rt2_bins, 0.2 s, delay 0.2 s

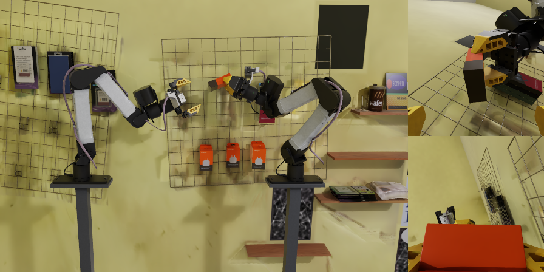R 159 -143 559, 18 90 40, 94 -4 -33, 55. L 120 -11 511, 15 -91 38, -23 -40 -89, 94. Camera -1370 -4 667, 98 -4 -21, -3 -100 1

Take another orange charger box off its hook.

0 128 128 128 128 128 128 133 128 128 127 128 128 128 0
